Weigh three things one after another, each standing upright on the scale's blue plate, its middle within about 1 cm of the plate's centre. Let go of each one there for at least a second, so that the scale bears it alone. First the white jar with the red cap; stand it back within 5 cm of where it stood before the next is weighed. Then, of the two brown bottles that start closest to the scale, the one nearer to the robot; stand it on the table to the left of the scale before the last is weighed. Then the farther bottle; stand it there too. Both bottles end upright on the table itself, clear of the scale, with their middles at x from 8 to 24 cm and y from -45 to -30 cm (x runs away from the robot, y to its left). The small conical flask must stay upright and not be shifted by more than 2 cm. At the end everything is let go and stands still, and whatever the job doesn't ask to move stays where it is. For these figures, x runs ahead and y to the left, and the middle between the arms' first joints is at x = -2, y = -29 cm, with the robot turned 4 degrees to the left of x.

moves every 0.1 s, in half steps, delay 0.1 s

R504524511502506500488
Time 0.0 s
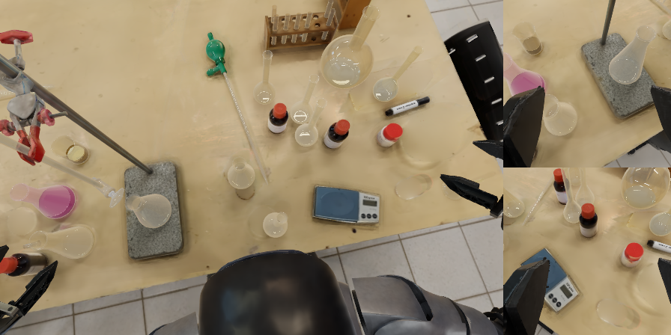C574 R586617287446559560575501566080e592609223 L416622249522559578597498475080e440610187

R508548524502512502488
R511568532502518502493
R509576534500518500500
R505568531500514500500
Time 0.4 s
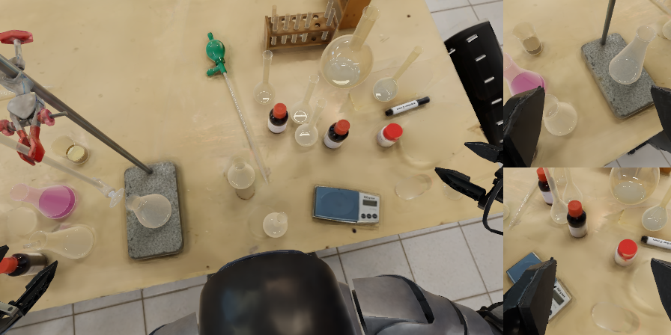C574 R588625291451557566581502559069e592614223 L416622249522559578597498475080e440610187

R507568532500514498500
R509572534502516498500
R511574534502518498500
R508574538499518496500e492530511
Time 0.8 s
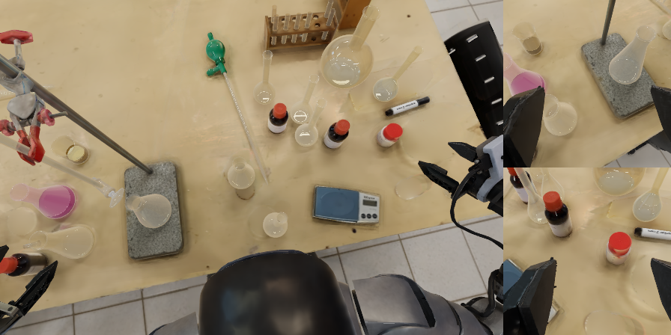C574 R589638297456555571586503550069e590621224 L416622249522559578597498475080e440610187

R506574539497518493500e493526517
R504570539497516495500
R501550529499512496500
R500540526499510496500
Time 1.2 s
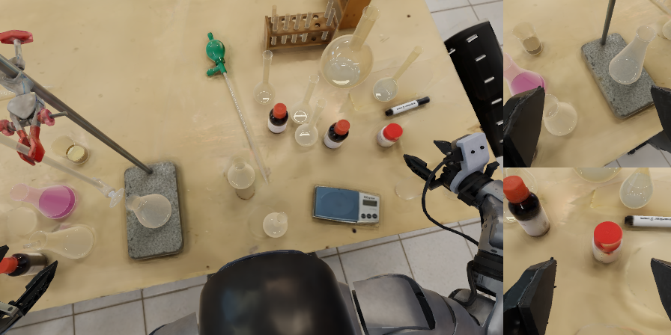C574 R590650303465557575591503540069e589626227 L416622249522559578597498475080e440610187

R496532526499508496500
R496528528499508496500
R497526522499506496500
R497522518498506498500
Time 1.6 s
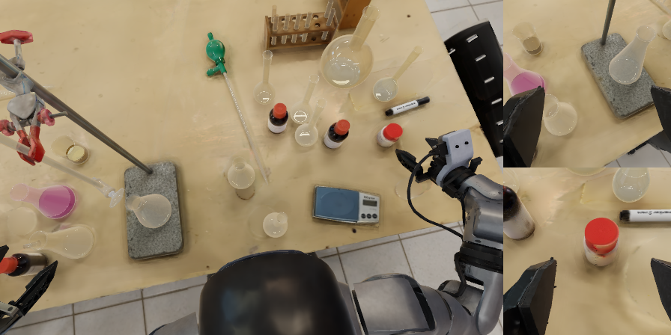C574 R590656308470558576594502535069e587630230 L416622249522559578597498475080e440610187

R495516515
R496510514
R496508512501502496500
R496506512
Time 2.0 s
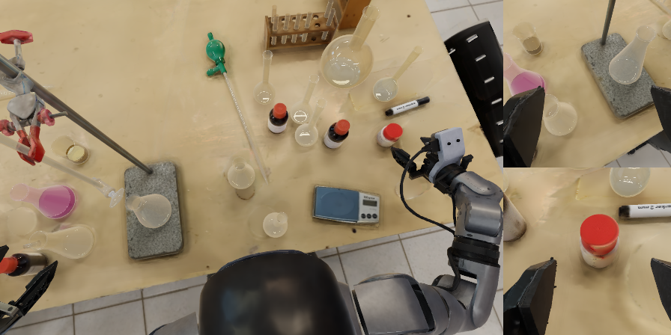C574 R590660310473559576595503532069e587631232 L416622249522559578597498475080e440610187

R496504514501502496500
R494504513
R496504510
R497500506
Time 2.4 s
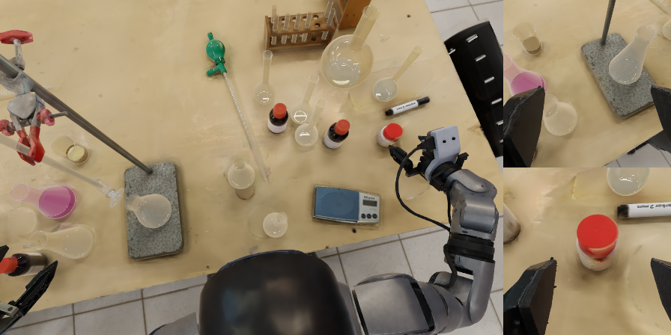C574 R589661311474560576595502530069e586632233 L416622249522559578597498475080e440610187

R497496504
R495494505
R495494505
R497494506
R495494505
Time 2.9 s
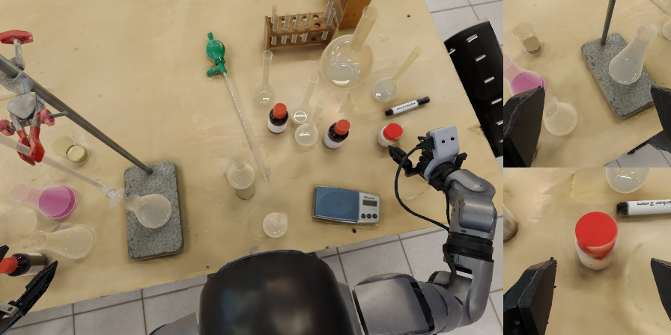C574 R589662311475560576595502530069e586632233 L416622249522559578597498475080e440610187

R497494504
R498496502
hold
hold
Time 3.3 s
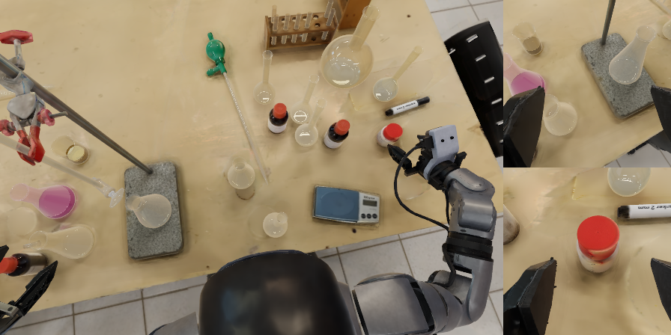C574 R589661312474560576595501531069e586632234 L416622249522559578597498475080e440610187

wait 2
R494510515
R487520532
R485532540
R486540538
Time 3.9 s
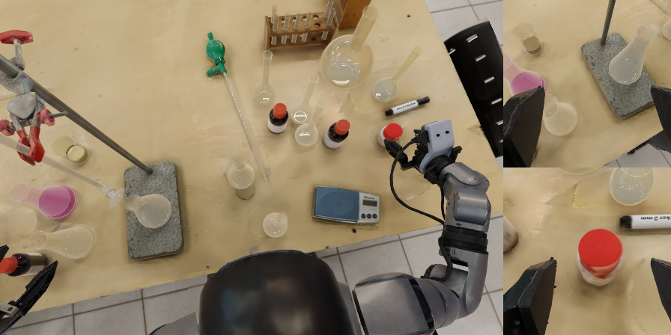C574 R587662316474558577595500532069e585633237 L416622249522559578597498475080e440610187

R489538529
R492532523
R496520510498502502460
R497512504498502502460
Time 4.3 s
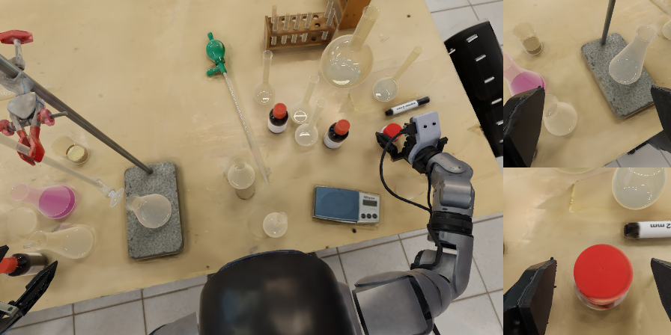C574 R585667322475559577595501531063e583635243 L416622249522559578597498475080e440610187

R498506500500500502460
R498506500500500500463
R496506499500500500463
R496504499498500500463
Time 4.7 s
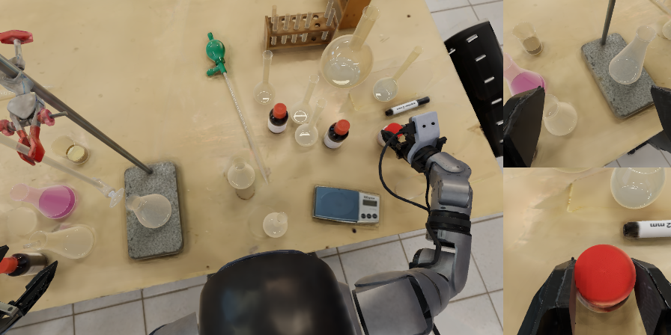C574 R585667322475559577595501530038e583635243 L416622249522559578597498475080e440610187

R491482491498492502490
R485460481498484502490
R472448463500478502490
R459438455504474503490
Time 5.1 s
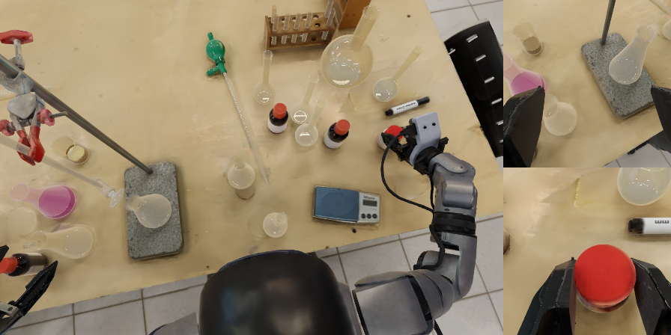C574 R584665319472561574594500535038e584634241 L416622249522559578597498475080e440610187

R448448445506472503490
R446456443506470503490
R454466456506476503490
R452476456506480503490
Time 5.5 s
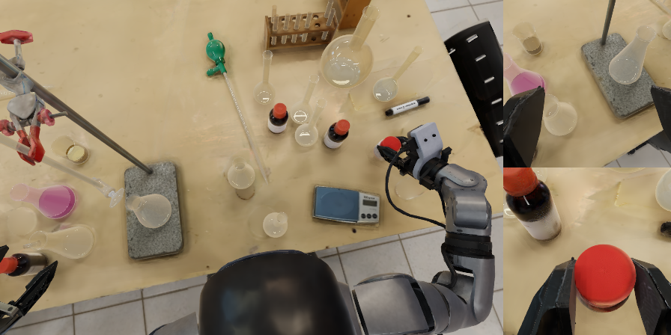C574 R577659309460561568587501550038e587631233 L416622249522559578597498475080e440610187

R449486449506482503490
R459490455504486503490
R456490457504488503490
R451492452504486501490
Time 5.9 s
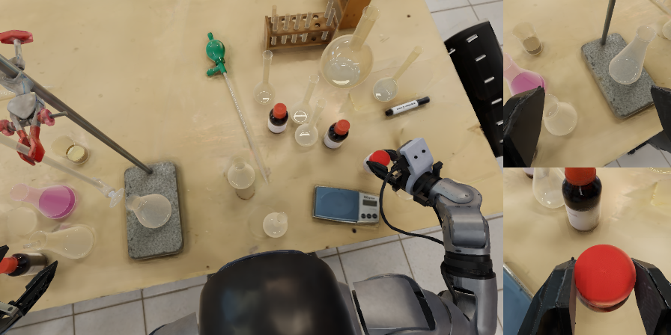C574 R569658301453561564581501558038e586630225 L416622249522559578597498475080e440610187

R446496443504486501490
R446498443504484501490
R448500443504484501490
R452502448504486501490
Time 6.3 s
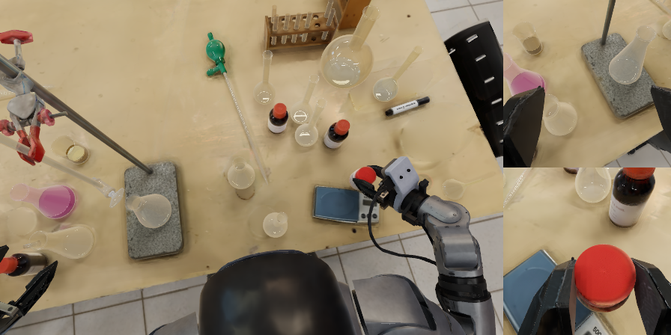C574 R560658291447560560576501565038e585630218 L416622249522559578597498475080e440610187

R460504457502488500490
R469510467502490500490
R476516474502490500490
R479518476500490500490
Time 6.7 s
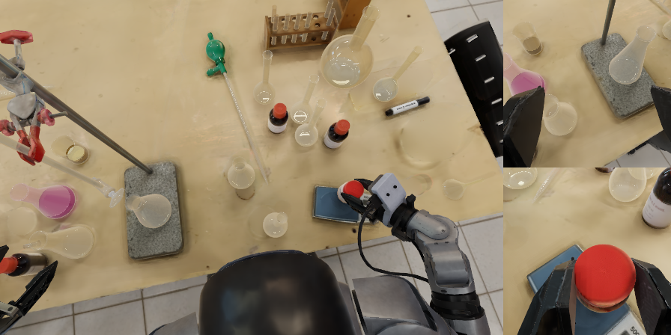C574 R554659284443559558571501570038e582629212 L416622249522559578597498475080e440610187

R483516479500492500490
R487514480498494500490
R489512482
R492512489
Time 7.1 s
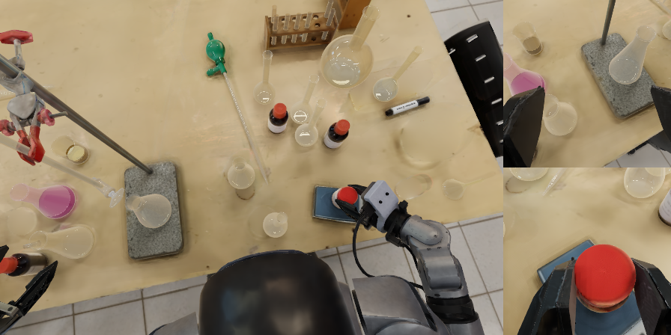C574 R551661281441559555568500573038e581629210 L416622249522559578597498475080e440610187

R495512491
R499514494
R501516494
R501514496
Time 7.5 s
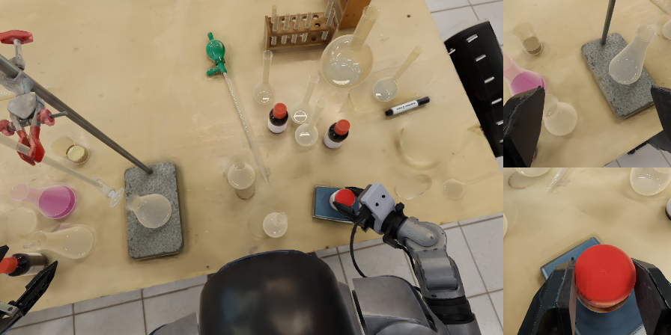C574 R551663281441559555568500574038e581630209 L416622249522559578597498475080e440610187

R499508496
R501508494
R501508494
R501508494
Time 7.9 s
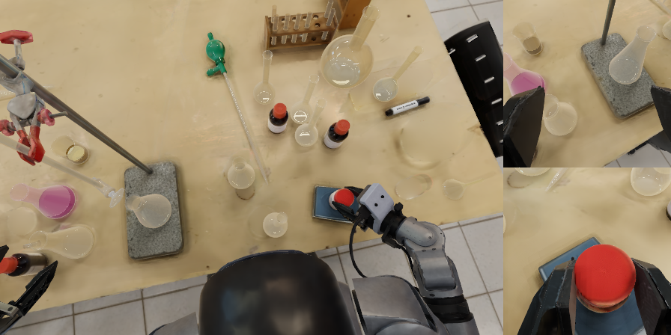C574 R550663281440558555567499574038e580630209 L416622249522559578597498475080e440610187

R501508494
R501508494
R501508494
R501508494
R501504494496500501523
R503500494496500501523
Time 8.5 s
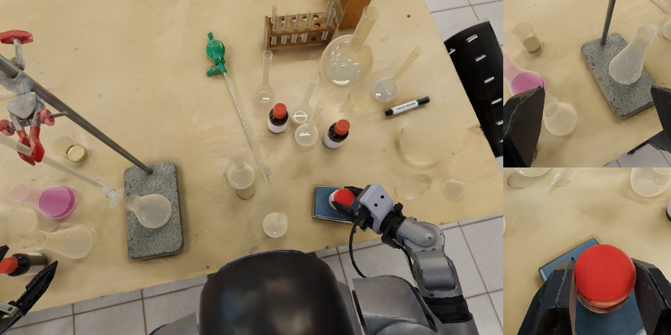C574 R550663281440558555567499574039e580630209 L416622249522559578597498475080e440610187

R503500494496500501520
R500496498500500500505
R500496498
R498496498
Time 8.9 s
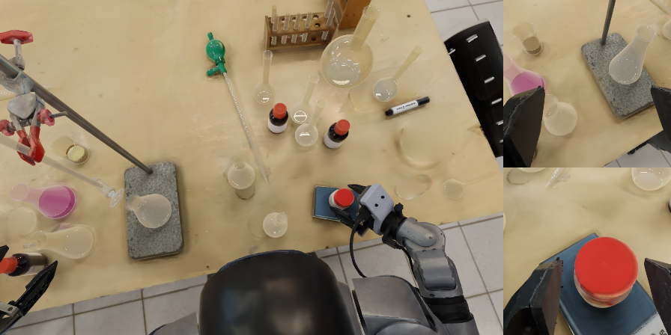C574 R551664280440559554567500574060e580630209 L416622249522559578597498475080e440610187

R498496500
R498494500
R498496500
hold
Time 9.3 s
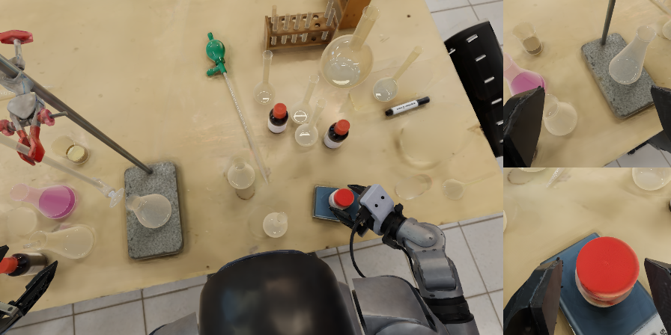C574 R551664280440559554567500574060e580630209 L416622249522559578597498475080e440610187

hold
hold
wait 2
R500500500500500500460
R502500500500500500460
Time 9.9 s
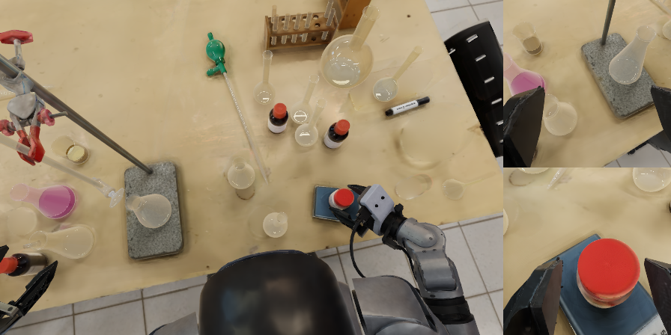C574 R551664280440559554567500574053e580630209 L416622249522559578597498475080e440610187

R502500500500500500460
R500500500500500500463
R500500500500500500463
R500500500500500500463
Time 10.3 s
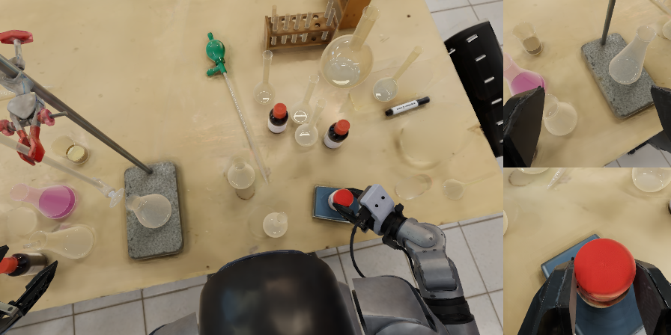C574 R551664280440559554567500574038e580630209 L416622249522559578597498475080e440610187

R514484514500506500490
R529466531500514500490
R543464549500518500490
R549470559500518500490
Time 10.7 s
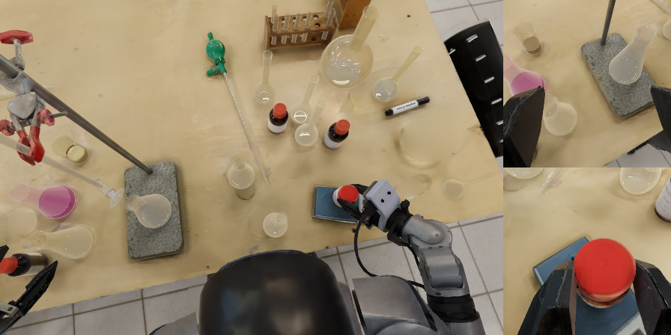C574 R554661283443559557570500571038e582629211 L416622249522559578597498475080e440610187

R559480562500520500490
R547488546498516500490
R547490546498516502490
R552490553500516500490
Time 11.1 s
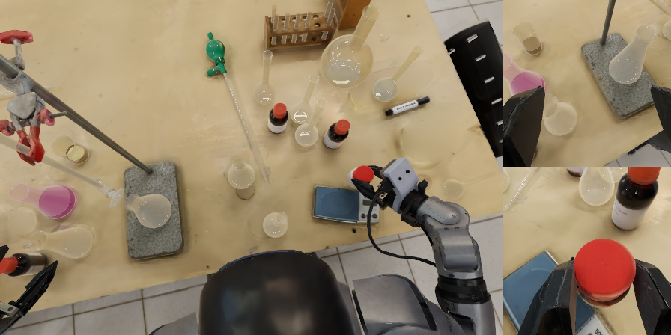C574 R561657292448559561576500565038e585630219 L416622249522559578597498475080e440610187

R557488560500516500490
R559492560500518500490
R561494562498522500490
R561496564498522502490
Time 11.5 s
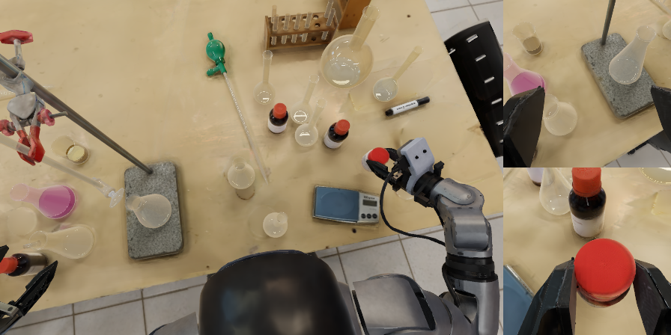C574 R570655302453559566582500558038e587630227 L416622249522559578597498475080e440610187

R544498542498516500490
R544512542498520498490
R545520550500524498490
R551522561500528498490
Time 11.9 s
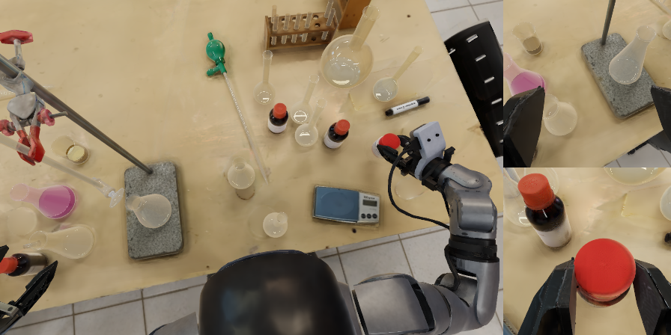C574 R577656311459559570587503549038e587630234 L416622249522559578597498475080e440610187

R543520545499522496490
R531526531499518496490
R523528522501514496490
R519524521503512496490
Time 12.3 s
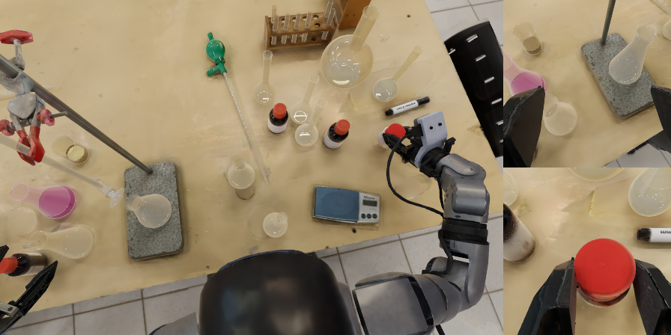C574 R583661317469560574593503537038e586632240 L416622249522559578597498475080e440610187

R515518519503510496490
R511514518503508496490
R510510516503506496490
R506504513
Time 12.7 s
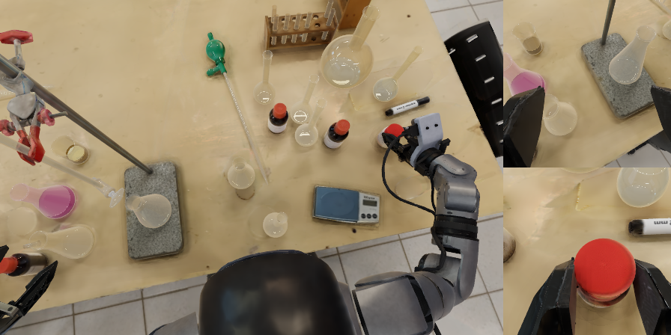C574 R585665319473560575595503531038e584634241 L416622249522559578597498475080e440610187

R504502511
R501502508
R501504508
R501504508
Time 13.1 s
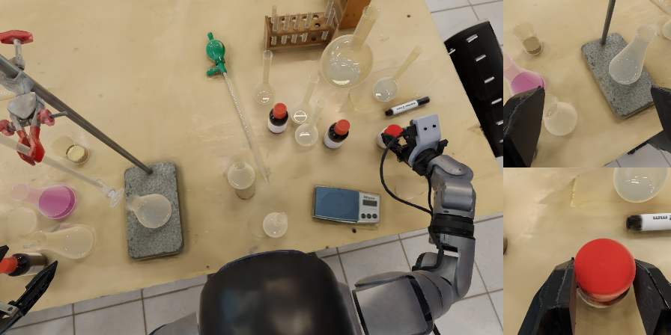C574 R585667320474560576595502530038e583635241 L416622249522559578597498475080e440610187

R503502509
R501502508
R501502506
R499500504
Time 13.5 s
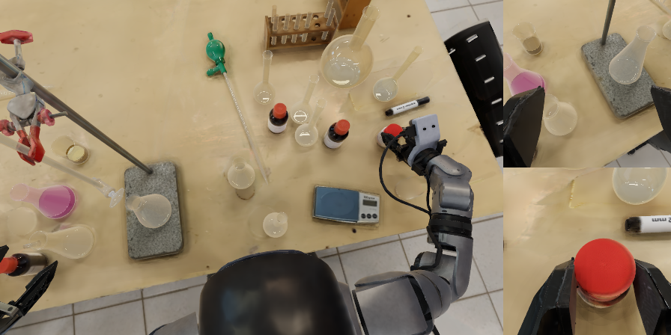C574 R585667321475559577595501531038e583635242 L416622249522559578597498475080e440610187

hold
hold
R500500502500500500523
R500498502500500500523
R501472492500494500522
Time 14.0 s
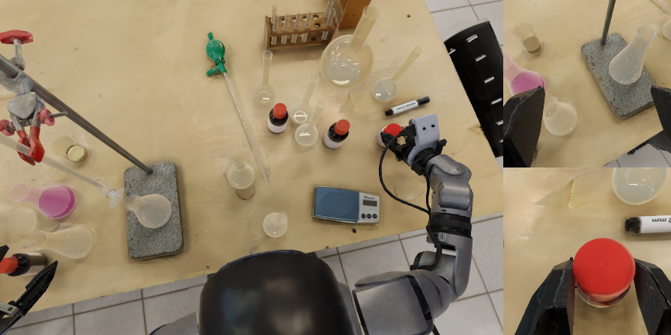C574 R585668321475559576595501530048e583635242 L416622249522559578597498475080e440610187

R504444486502488500507
R482414473502478500500
R455396464504470503500
R428418468504470503500
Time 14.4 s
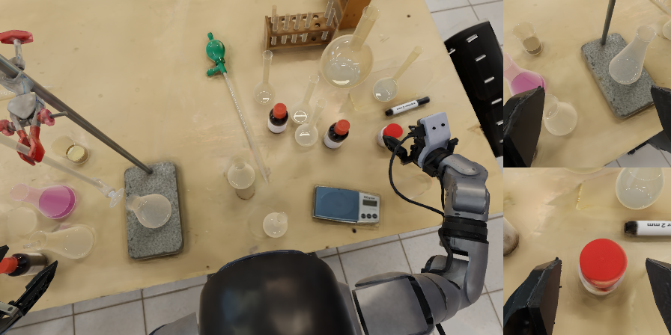C574 R585660317470561573592500538062e586631240 L416622249522559578597498475080e440610187

R418444479504474503500
R417464485504478503500
R441476487502486502500
R450486494502488502500
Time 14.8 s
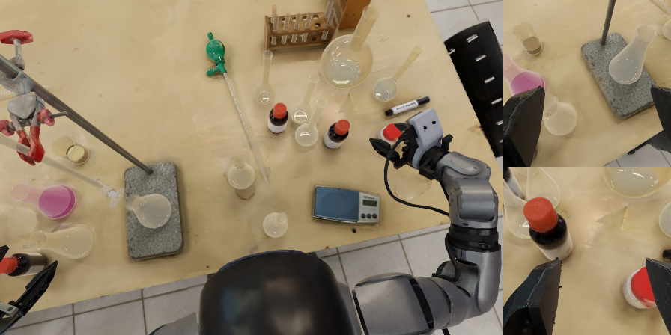C574 R572651313458560568585501552062e588628238 L416622249522559578597498475080e440610187

R456494499502490502500
R457500503502490502500
R464502500500492502500
R469500501
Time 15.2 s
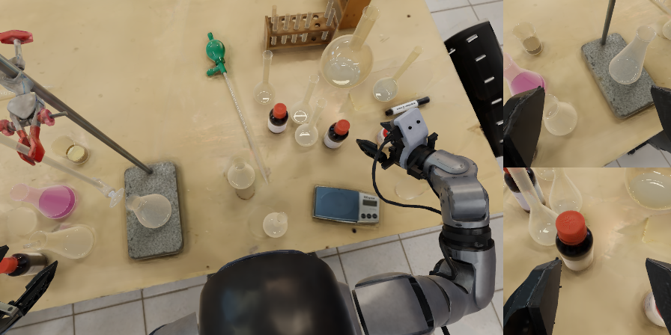C574 R564650312454560566582500557062e587629239 L416622249522559578597498475080e440610187

R476500500502496500500
R480500501502496502500
R484498501
R483496503502496502500
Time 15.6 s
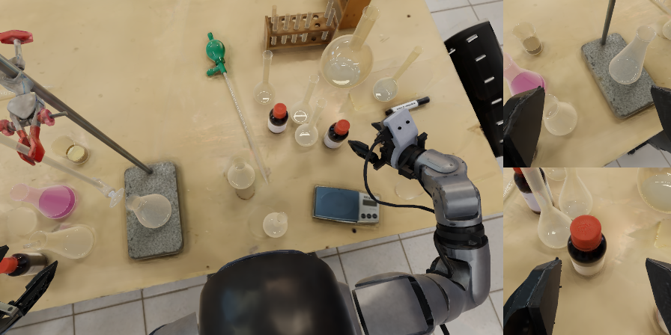C574 R561651312452560564581501559062e587630240 L416622249522559578597498475080e440610187

R484496501
R484498501
R488498502502496500500
R492498501
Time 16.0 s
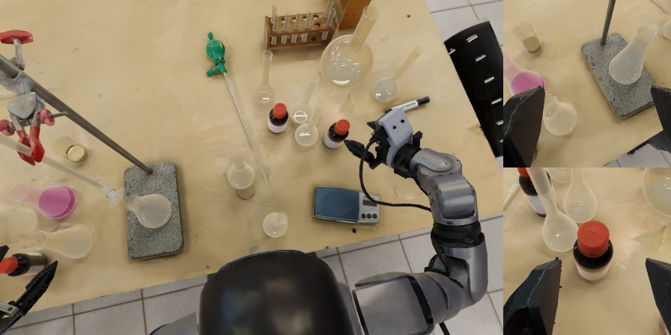C574 R558651313451560564580501560062e586630241 L416622249522559578597498475080e440610187

R496496501
R499494504
R500494502
R500494502
R502494502
R502496502
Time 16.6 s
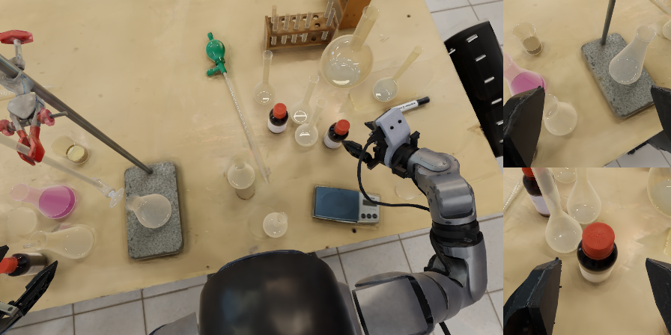C574 R557651313450560563579500562062e586630241 L416622249522559578597498475080e440610187

R502496502
hold
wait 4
R488512510
R478522523
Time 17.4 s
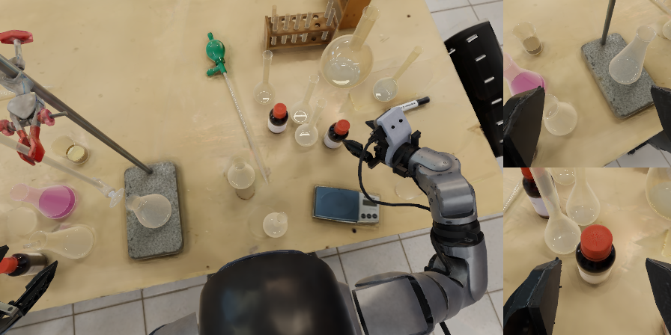C574 R557650313450559564579500562062e586630242 L416622249522559578597498475080e440610187

R473534530
R475542528
R480536523
R483530518
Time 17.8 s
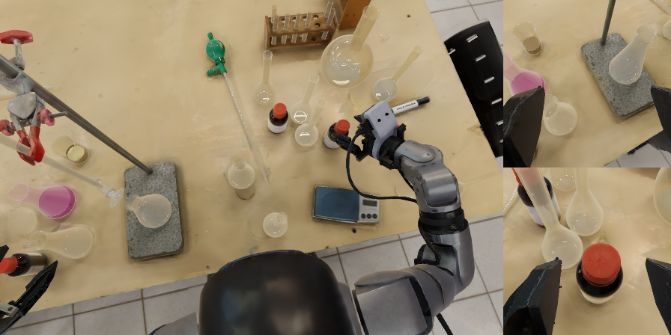C574 R552654318449558563579501562062e584633246 L416622249522559578597498475080e440610187

R491520509498502498460
R495512503498502500460
R498506500500500500460
R498504500500500500470
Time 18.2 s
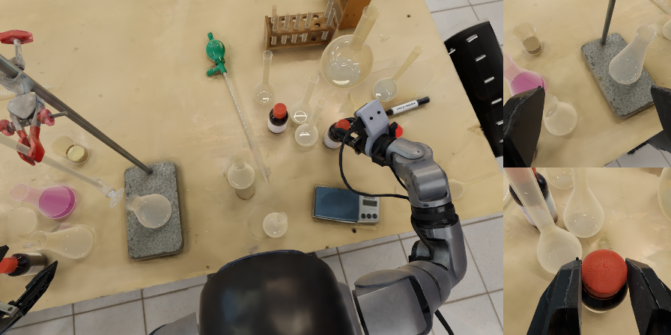C574 R551657320450559563579501561031e582634248 L416622249522559578597498475080e440610187

R498504500500500498470
R498504500500500498470
R500484490498492498490
R503462480498484500490
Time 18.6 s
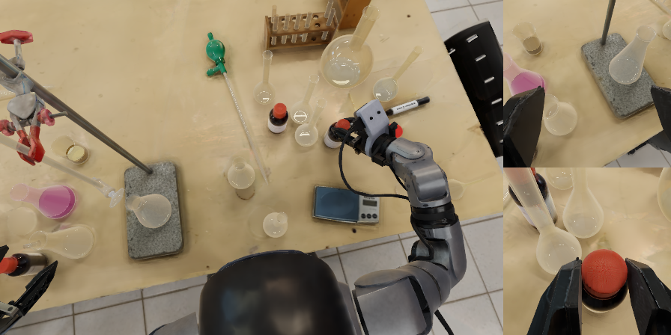C574 R551657320450559563579501561031e583633247 L416622249522559578597498475080e440610187

R509450457500478500490
R511442443503474505490
R506452450505478505490
R502450452507476505490
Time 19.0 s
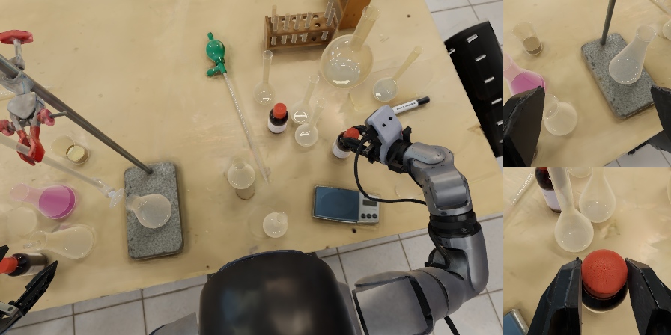C574 R554652312445562555572502569031e587628243 L416622249522559578597498475080e440610187

R501454441508474503490
R501464454506480501490
R492466452508478503490
R486472439508474503490
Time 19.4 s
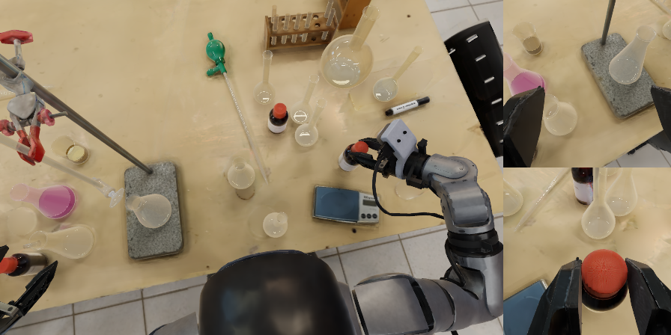C574 R555647303438561549563502578031e590625236 L416622249522559578597498475080e440610187

R487478431504472503490
R483486432506474501490
R484498435508478501490
R484506435506482501490
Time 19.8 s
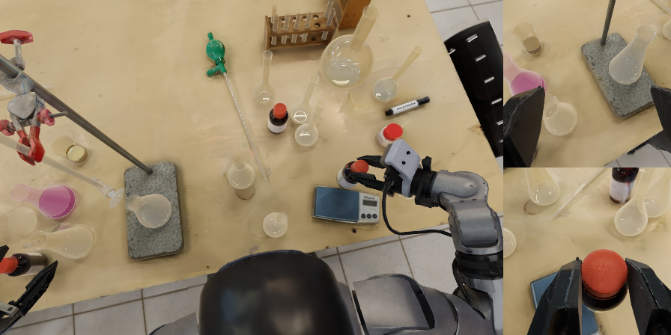C574 R553646290430560539551503586031e590624228 L416622249522559578597498475080e440610187

R489504454506486499490
R491510466504486499490
R494518475502488498490
R495524479500490500490
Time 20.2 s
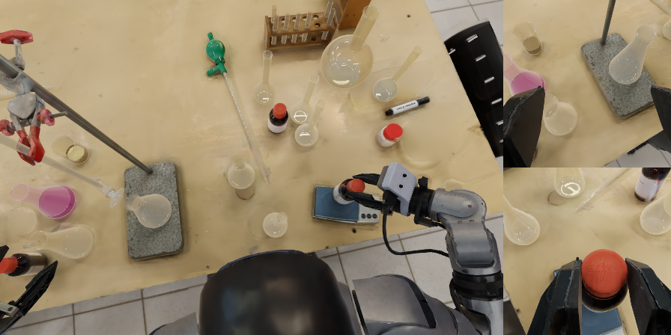C574 R551647283427559535543500590031e588625221 L416622249522559578597498475080e440610187

R497522481500492500490
R499518484500494502490
R500514486
R499514492
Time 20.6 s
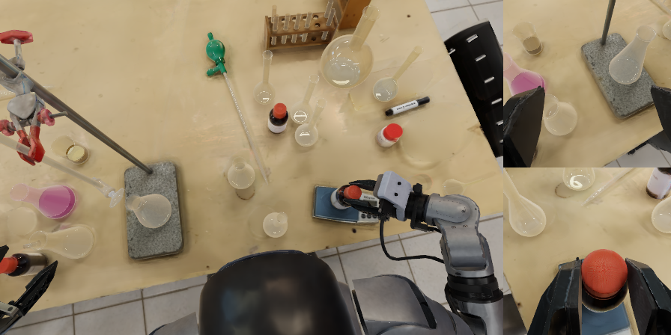C574 R550651280426559532539499592031e587626219 L416622249522559578597498475080e440610187

R501514494
R501516494
R501514496
R501512496
